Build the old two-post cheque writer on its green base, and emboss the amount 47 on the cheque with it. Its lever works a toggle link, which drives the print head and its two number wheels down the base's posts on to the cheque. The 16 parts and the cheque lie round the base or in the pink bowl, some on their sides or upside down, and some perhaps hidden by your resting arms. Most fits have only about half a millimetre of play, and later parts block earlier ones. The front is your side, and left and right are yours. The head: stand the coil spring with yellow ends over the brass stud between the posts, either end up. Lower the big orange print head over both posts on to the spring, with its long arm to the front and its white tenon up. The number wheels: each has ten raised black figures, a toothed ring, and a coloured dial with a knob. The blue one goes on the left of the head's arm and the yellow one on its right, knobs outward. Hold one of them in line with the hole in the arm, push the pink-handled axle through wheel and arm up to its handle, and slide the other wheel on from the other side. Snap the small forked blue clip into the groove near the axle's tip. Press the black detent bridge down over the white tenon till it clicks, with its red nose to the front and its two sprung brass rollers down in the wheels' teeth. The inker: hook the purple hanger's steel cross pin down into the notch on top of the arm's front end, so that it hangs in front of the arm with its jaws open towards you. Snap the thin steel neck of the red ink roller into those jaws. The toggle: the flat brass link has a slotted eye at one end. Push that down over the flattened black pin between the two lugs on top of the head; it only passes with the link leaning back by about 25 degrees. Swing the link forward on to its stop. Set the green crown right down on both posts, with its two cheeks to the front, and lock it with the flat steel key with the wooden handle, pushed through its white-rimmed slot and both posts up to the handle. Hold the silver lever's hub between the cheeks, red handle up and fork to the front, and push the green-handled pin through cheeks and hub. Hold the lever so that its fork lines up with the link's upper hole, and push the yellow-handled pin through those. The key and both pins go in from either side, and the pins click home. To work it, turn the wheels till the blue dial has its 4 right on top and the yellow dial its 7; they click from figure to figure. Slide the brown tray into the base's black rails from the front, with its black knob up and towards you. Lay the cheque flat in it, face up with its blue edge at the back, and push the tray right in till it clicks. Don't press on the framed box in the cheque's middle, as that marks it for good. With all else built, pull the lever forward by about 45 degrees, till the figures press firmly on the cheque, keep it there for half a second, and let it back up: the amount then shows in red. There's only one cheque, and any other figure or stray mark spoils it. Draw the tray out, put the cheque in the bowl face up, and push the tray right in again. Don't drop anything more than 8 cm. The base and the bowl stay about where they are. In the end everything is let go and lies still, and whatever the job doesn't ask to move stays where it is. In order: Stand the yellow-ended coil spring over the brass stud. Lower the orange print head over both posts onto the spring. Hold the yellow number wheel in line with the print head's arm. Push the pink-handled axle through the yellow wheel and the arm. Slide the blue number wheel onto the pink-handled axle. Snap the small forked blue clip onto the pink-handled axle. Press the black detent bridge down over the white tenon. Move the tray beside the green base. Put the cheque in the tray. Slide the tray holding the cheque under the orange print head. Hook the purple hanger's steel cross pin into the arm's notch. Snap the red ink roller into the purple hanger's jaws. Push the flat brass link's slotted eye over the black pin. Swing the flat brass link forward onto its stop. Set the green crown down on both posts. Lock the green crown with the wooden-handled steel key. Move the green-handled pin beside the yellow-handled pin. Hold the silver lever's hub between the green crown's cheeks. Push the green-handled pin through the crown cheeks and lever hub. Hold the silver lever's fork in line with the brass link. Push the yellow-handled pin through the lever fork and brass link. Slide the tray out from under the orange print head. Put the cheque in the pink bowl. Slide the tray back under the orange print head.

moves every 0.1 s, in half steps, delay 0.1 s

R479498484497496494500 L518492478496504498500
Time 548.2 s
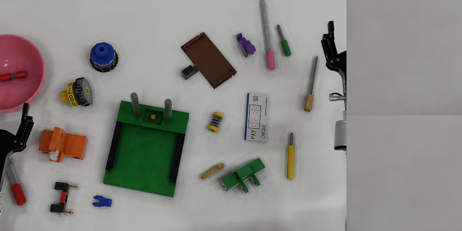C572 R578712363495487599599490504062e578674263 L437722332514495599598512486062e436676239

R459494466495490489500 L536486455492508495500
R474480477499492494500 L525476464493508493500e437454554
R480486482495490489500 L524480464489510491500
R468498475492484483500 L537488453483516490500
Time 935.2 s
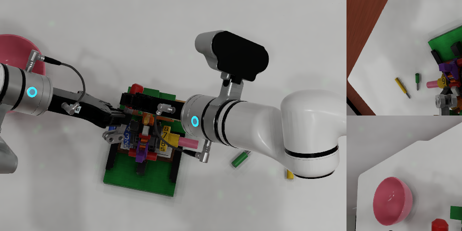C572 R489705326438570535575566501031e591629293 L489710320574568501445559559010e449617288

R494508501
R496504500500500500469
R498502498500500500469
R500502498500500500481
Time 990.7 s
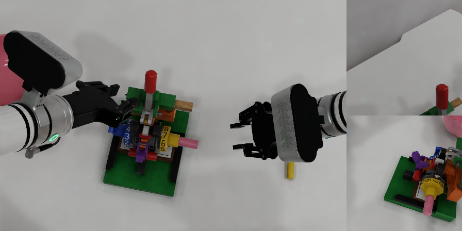C572 R531725318441580506480478595029e610649270 L488707327552575541574484434032e407614268

R500500500506494499500 L499470534498502500500e494504495
R500500500528464497500 L508468525490516503500e460574478
R502500500555424495500 L506484499468520503500e486576501
R502502500561416494500 L515482493462524502500
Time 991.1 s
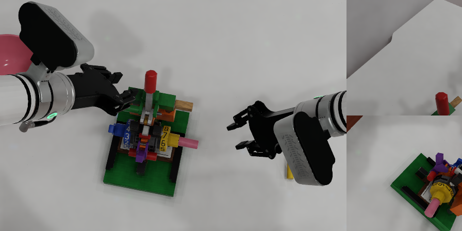C572 R531725318441580506451458576029e610649270 L488702331552579532566488426032e412610273

R498500502561418494500 L530504505474516502500
R498500500563418494500e504490504 L535532509486512501500
R498500500563416494500e506488505 L524526502494508499500
R502498502561418494500 L512508499
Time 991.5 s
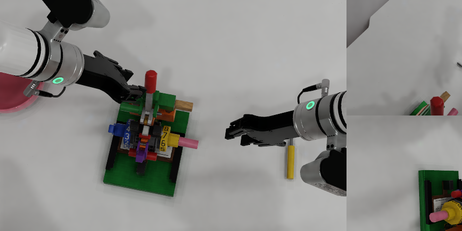C572 R531725317441580506420440505029e610649270 L492705332553584513557477421032e419618278

R500498504561418494500 L506498501
R500500502563416494500 L504498500
R500500500563416494500
R500500500561418494500
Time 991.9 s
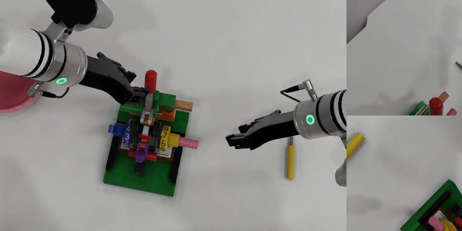C572 R531725318440580506440461430029e610648271 L492705332553584513557476421032e420619279

R500502498561418494500e504492504
R500500500561416494500e504490504
R502498502563416494500
R500498502563418496500
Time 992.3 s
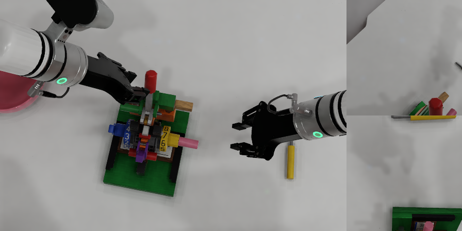C572 R531725318440580506498506400029e610648271 L493705332553584513557476421032e420619279

R502502500561418494500
R500502498561418494500
R500500500561418494500
R500500500561418494500e504490504
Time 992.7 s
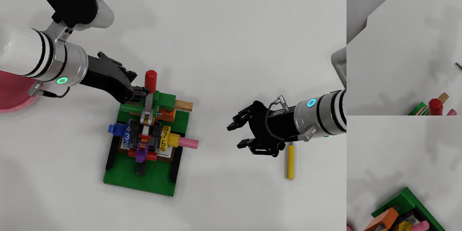C572 R531725318440580506557547433029e610648271 L493705332553584513557476421032e420619279

R513510493534446481500e502472520
R527514491511480469500
R531514491509484465500
R533518487507482465500
